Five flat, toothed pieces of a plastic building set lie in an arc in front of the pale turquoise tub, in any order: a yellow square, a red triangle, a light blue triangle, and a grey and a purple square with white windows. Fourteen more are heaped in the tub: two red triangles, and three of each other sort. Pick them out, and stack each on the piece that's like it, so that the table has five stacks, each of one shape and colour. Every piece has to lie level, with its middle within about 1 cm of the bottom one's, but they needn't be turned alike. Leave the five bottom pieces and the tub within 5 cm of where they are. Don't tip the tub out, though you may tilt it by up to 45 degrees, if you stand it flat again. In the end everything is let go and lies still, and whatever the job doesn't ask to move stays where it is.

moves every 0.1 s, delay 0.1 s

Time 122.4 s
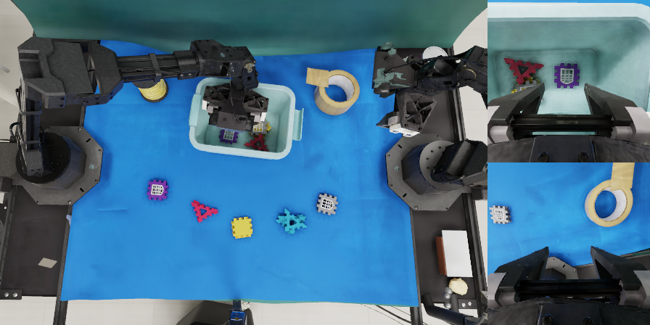C578 R579660315479598507519497598060 L497691316488594467402494518060

L501492498
L501492498
L501493499
L500495499
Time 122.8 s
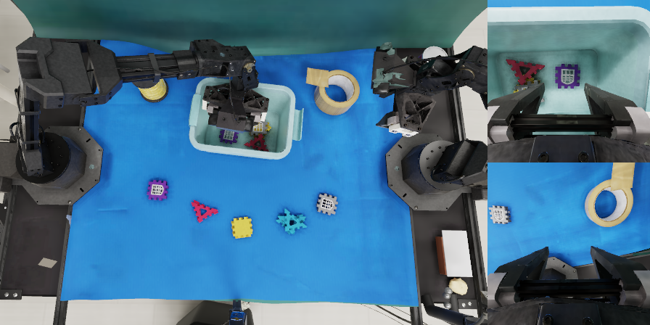C578 R579660315479598507519497598060 L497690316489594467402495518060

L500497500
hold
hold
hold
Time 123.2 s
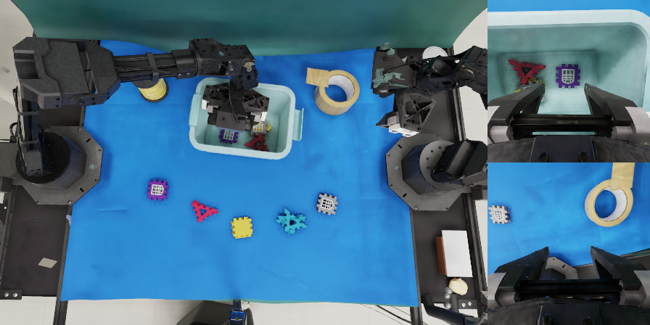C578 R579660315479598507519497598060 L497689316490594467402496518060

hold
L509505500499498502500
L519509500499495503500
L524518500499494504500
L523525499499495504500
L515524500499497502500
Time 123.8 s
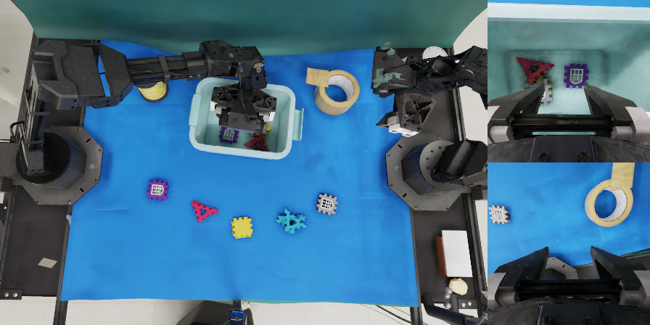C578 R579660315479598507519497598060 L503691316489593466401493515060

L508523501
L504517502
L502513502
L502509501
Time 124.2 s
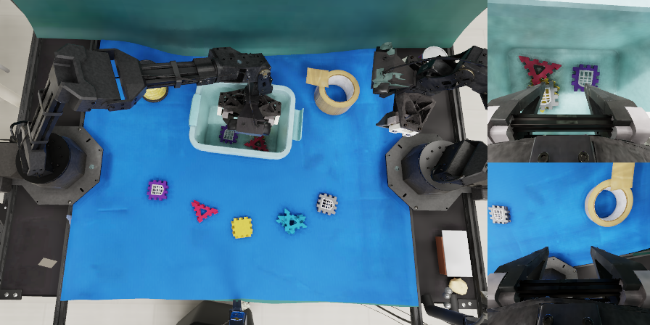C578 R579660315479598507519497598060 L505697315488593465401493513060

L501507501
L500507502
L500507501
L500507501
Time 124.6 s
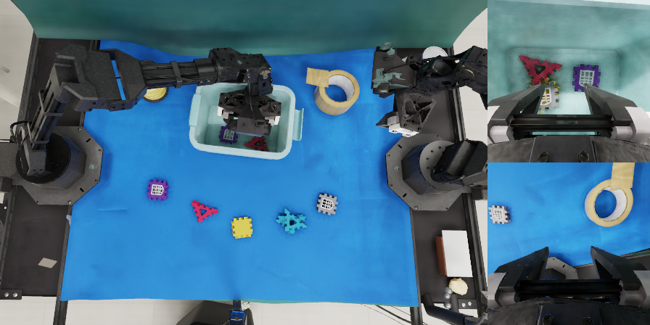C578 R579660315479598507519497598060 L505698315488593465401492513060

L500504501
L501502502
hold
hold
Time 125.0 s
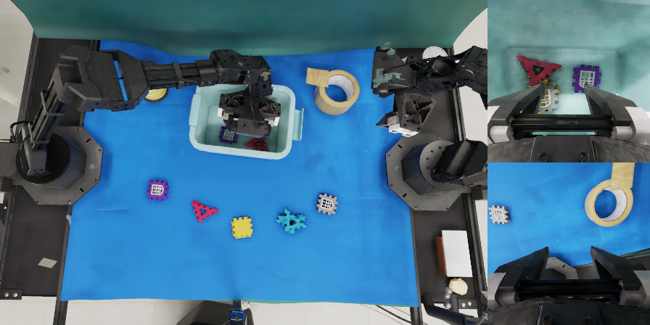C578 R579660315479598507519497598060 L505699315488593465401492513060

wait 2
L500501497
L499501495
L498501493
L497501491
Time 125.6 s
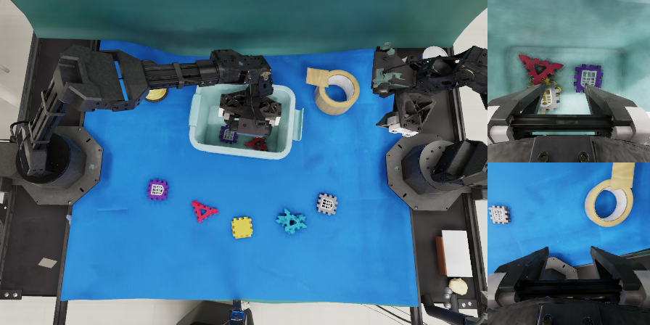C578 R579660315479598507519497598060 L506699315488593465401492512060

L497501490
L497499490
L496500489
L496500488
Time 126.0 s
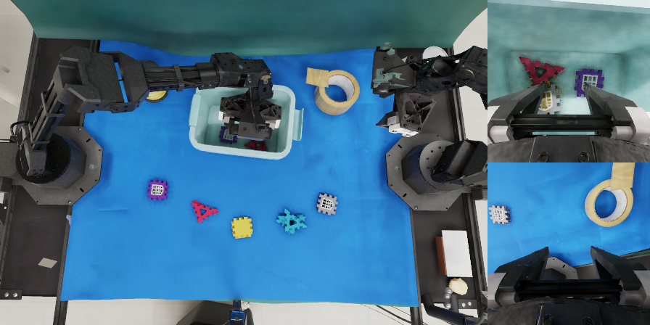C578 R579660315479598507519497598060 L506700313488593464401492512060

L496499491
L496497495
L497494498
L497490500
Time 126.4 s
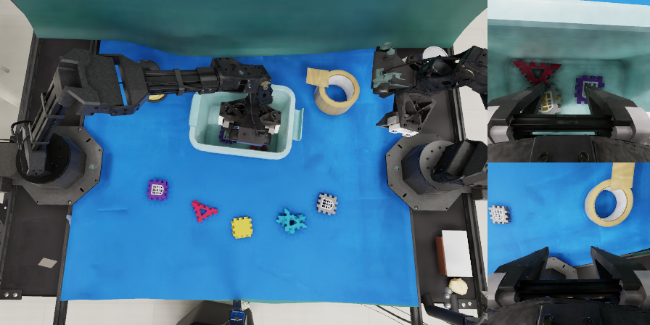C578 R579660315479598507519497598060 L505701311488593464401492513060

L498480500
L499471500
L503463499500494498500
L508460498500488496500
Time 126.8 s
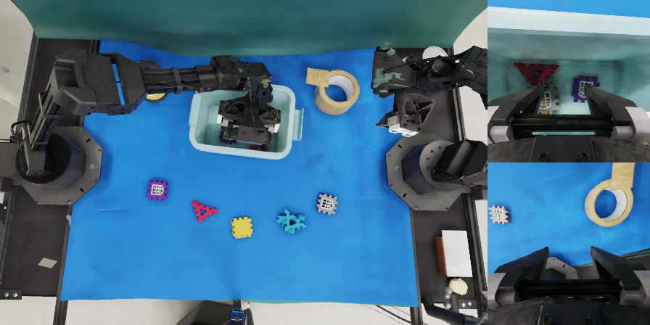C578 R579660315479598507519497598060 L505697310487592464401490511060

L512471496499479493500
L514482496498472491500
L511492497496472492500
L508495498495476494500
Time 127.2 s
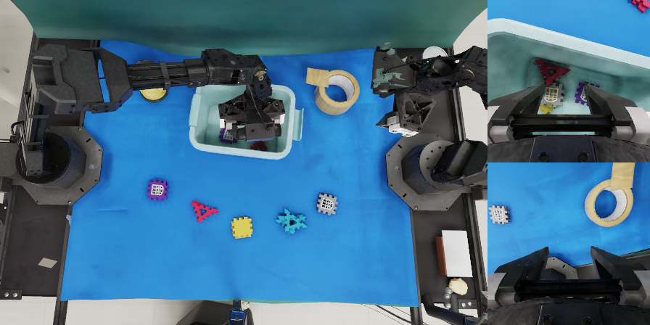C578 R579660315479598507519497598060 L509690308502592461401497486060

L505496499496484496500
L504495500497489497500
L501495500498494498500
L499495501499497499500
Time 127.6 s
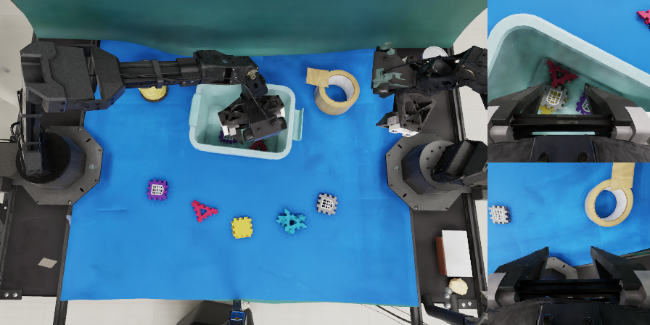C578 R579660315479598507519497598060 L512690307513590458405500468060

L498495503
L498495502
L497495503
L497495502
L498496502
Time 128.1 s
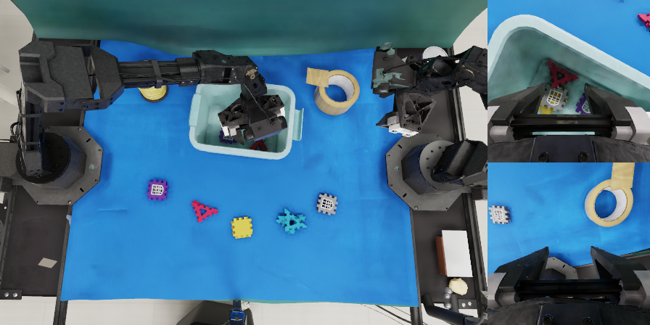C578 R579660315479598507519497598060 L512689307514590458406500467060

L499498501
hold
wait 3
L497490501501497501500
L493480501501495502500
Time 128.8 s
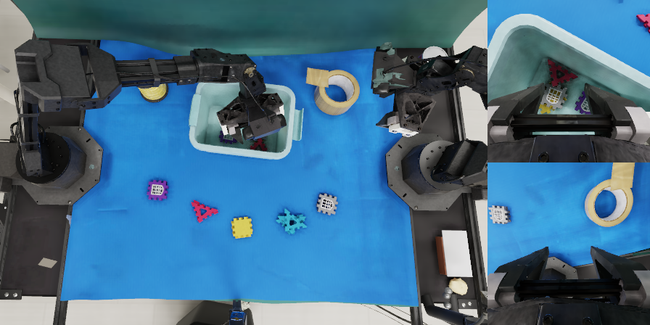C578 R579660315479598507519497598060 L511688308515590458406500466060

R490499500 L474469503503488504500
R479498501 L457465505504482507500
R459497501 L444469507505476508500
R444496502 L439475509506472509500
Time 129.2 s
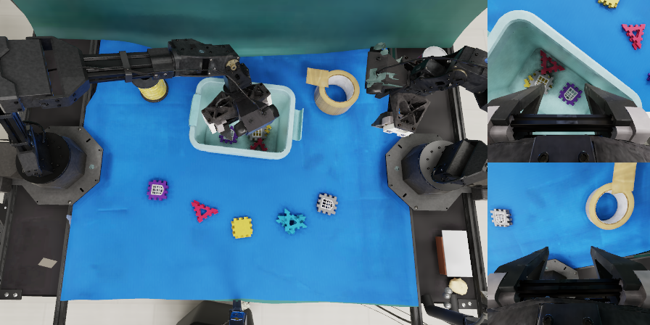C578 R575661315480598506520498598060 L501677308517592464414495449060

R435498502 L436482510506469509500
R433500503502498500500 L435485509506467509500
R433503503 L434489510506465508500
R433505502 L434491510506465507500
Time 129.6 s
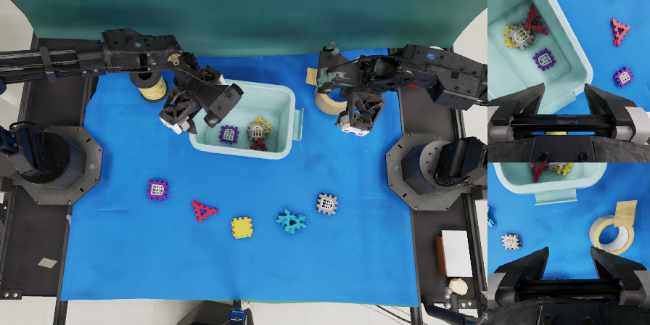C578 R554662316481598506519497598060 L479668311519595477442493419060

R435509503501499501500 L434494510506465506500
R436512503 L434495510506466505500
R439519502501499501500 L433497510505469504500
R441524502 L433498510504471503500
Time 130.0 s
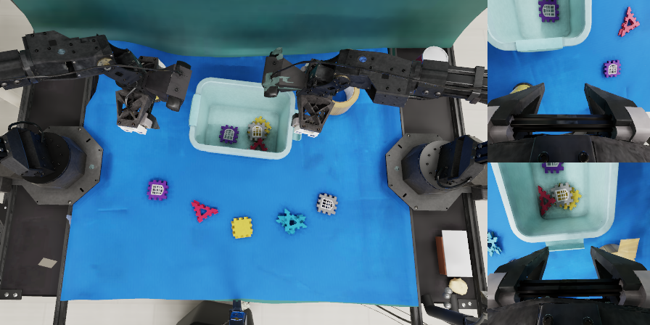C578 R532667317483598506518497598060 L456663314522597493484497401060

R449534501501499501500 L442500509503478503500
R457540501 L452502508502484503500
R470538501502499502500 L468505505500491504500
R481533501502499503500 L479506504499494504500
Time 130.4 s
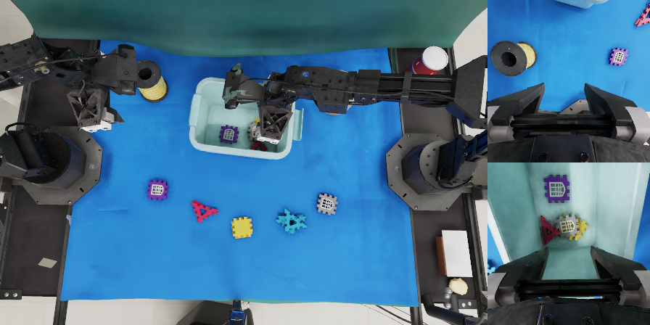C578 R516683317485599506517497599060 L436660316524597503510501401060

R489520500501499503500 L490507504499497504500
R494512500 L496507503499499504500
R498504500 L499507503499500504500
L500507503499500504500
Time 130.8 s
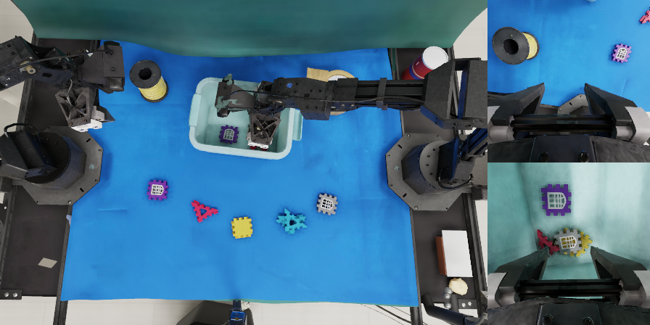C578 R512691317483598506516496599060 L432660317524597505514502401060

R500496500 L500507502499501504500
R501495500 L500507502499501504500
R501494499 L500506501499500503500
R500494500 L501504501
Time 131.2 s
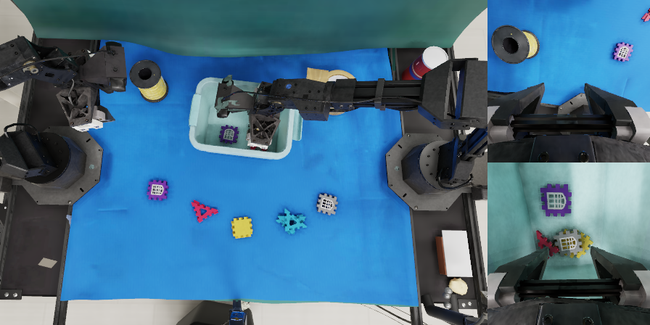C578 R512692317484598506516496599060 L432661317522598505514501401060

R499494499 L501502501
R499493500
R499495500
R500497500
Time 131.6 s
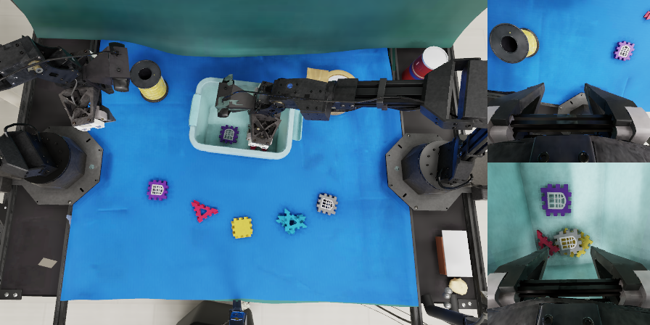C578 R512691317483598507516496599060 L432662318520598504514501401060

hold
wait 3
R497507499499500496500
R495515499497500493500
R494523499497500493500
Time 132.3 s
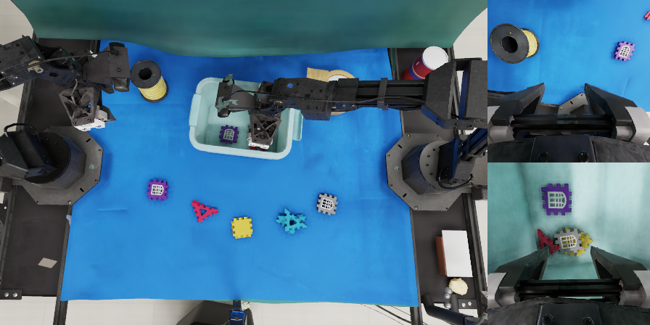C578 R512692317484599506516497599060 L432662318520598504514501401060

R495528500498500494500
R496525500499501497500
R497520501
R497513500
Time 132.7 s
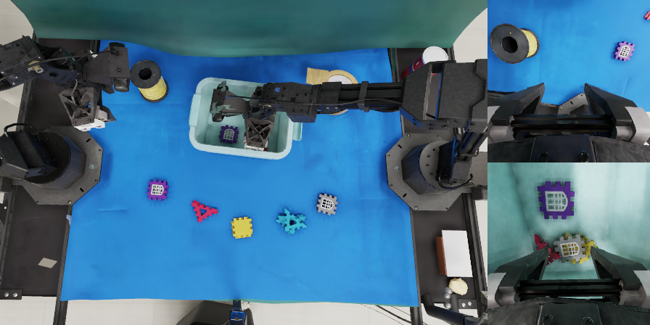C578 R511699317490599504516498599060 L432662318520598504514501401060

R499510500
R499508500
R500507500
R500506500
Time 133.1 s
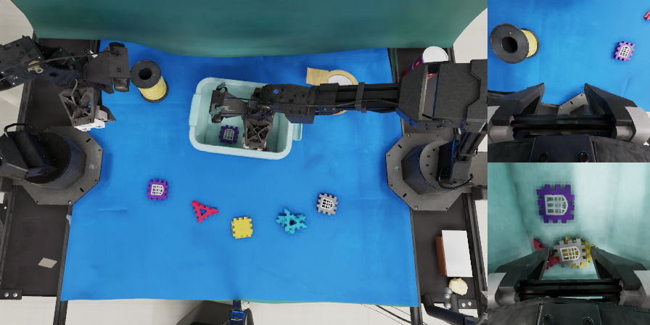C578 R511700317489599504516498599060 L432662318520598504514501401060

R500506500
R500506500
R499504500
R499502500
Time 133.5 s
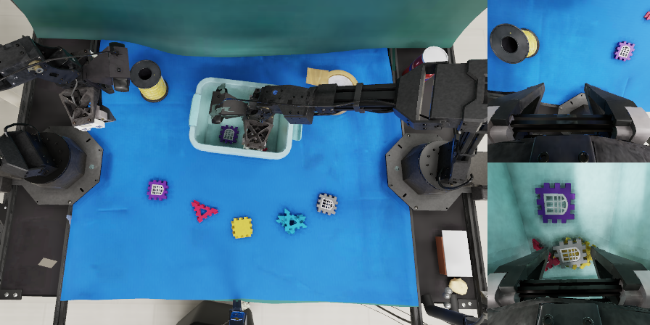C578 R511702317490599504516498599060 L432662318520598504514501401060

hold
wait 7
R500500500500500500494
R500500500500500499494
R500500500500500500488
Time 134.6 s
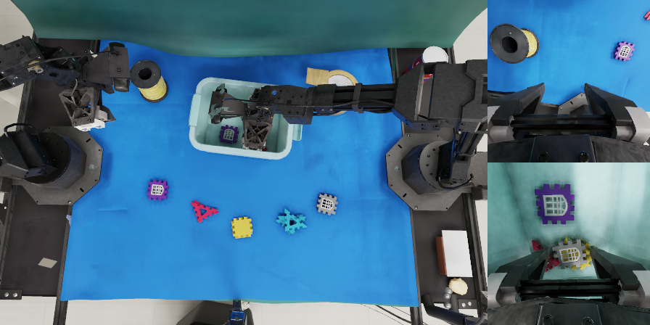C578 R511702317490599504517498599057 L432662318520598504514501401060

R501500501500500500488
R501500500500500500488
R501500500499500499488
R501500500500500500488
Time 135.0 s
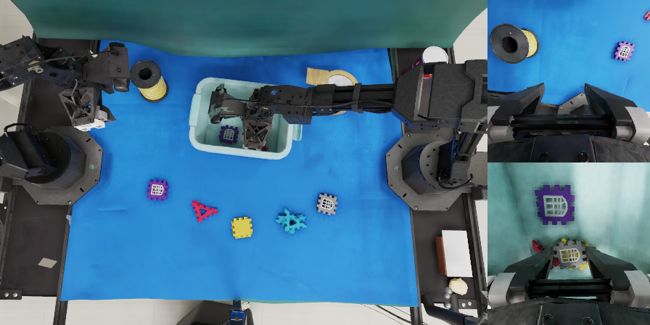C578 R510702317490599504517498599045 L432662318520598504514501401060

R501500500500500500494
R501500501500500500494
R501500501500500500494
R501500500500500500504
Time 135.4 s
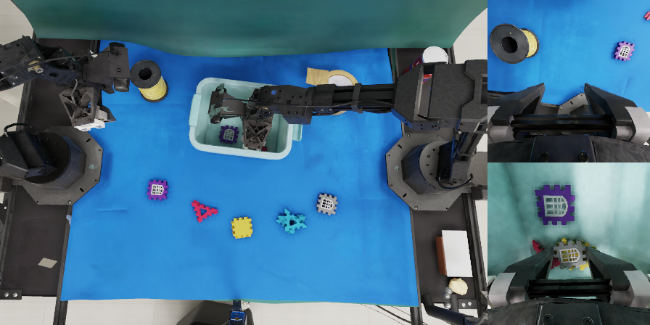C578 R510702317490599504517498599045 L432662318520598504514501401060

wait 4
R501489500
R500478500
R501456500
R499436500
R501426495501502503500
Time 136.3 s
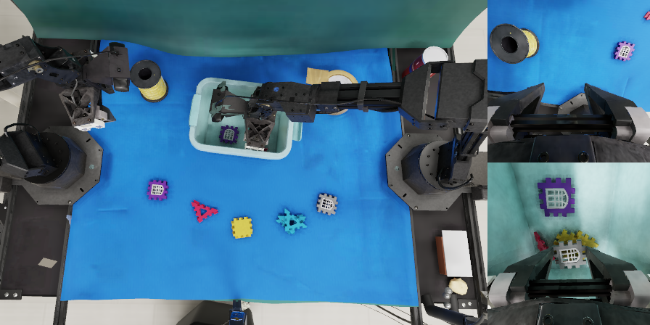C578 R513695316493600503517498599045 L432662318520598504514501401060

R505425490501504503500
R516433478501504503500
R524441468501504503500
R535459459501504502500
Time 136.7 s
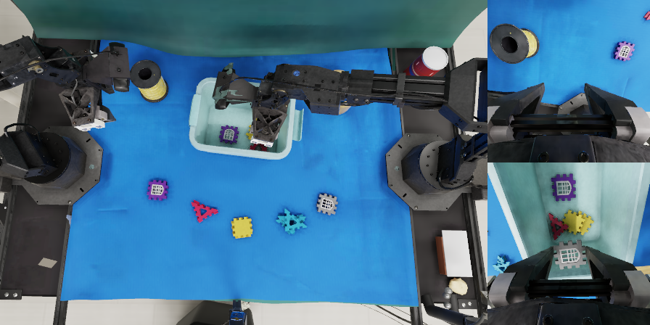C578 R517673312491600503522499598045 L432662318520598504514501401060

R542477454500504501500
R545495452500504500500
R545505452501505501500
R544517454501505501500
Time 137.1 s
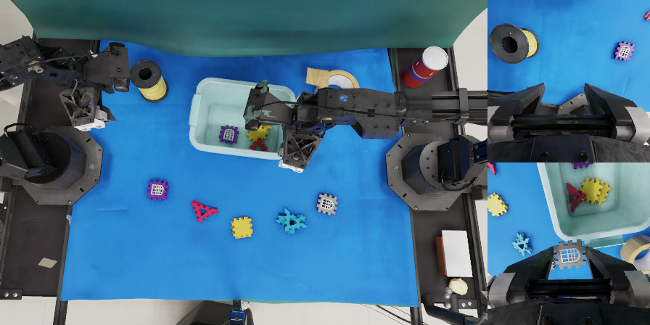C578 R531665295490599504528499596045 L432662318520598504514501401060

R543524456501504501500
R541533459500503500500
R539539461501503500500
R534547466501504500500
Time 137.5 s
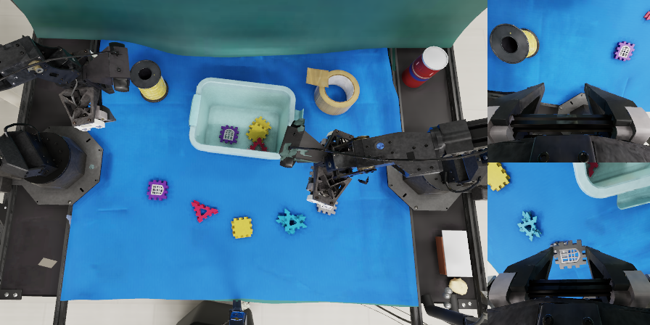C578 R546674279489599504535500594045 L432662318520598504514501401060

R530551469501503500500
R521550480
R513547488501501499500
R506538496
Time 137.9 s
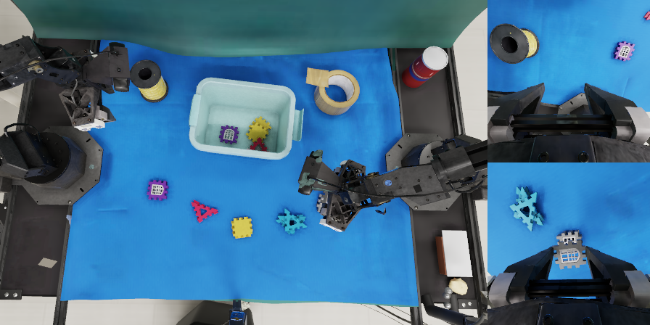C578 R555689269488599504539501592045 L432662318520598504514501401060

R504531500
R503521501
R502515500
R503510501
